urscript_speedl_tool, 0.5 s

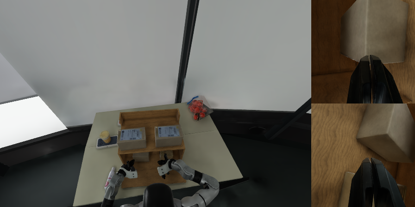R 9 911 332, -70 63 34, -30 -69 66, 0. L -162 919 344, 45 40 80, 3 89 -46, 0. Camera 1043, -1 71 70, 100 1 0

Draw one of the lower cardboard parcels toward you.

speedl(in_tool([0.010, -0.011, 0.092, 0.08, -0.10, 0.12]), a=5) # right
rq_move(255) # right
speedl(in_tool([-0.067, 0.049, 0.009, 0.08, -0.20, -0.04]), a=5) # left
rq_move(255) # left
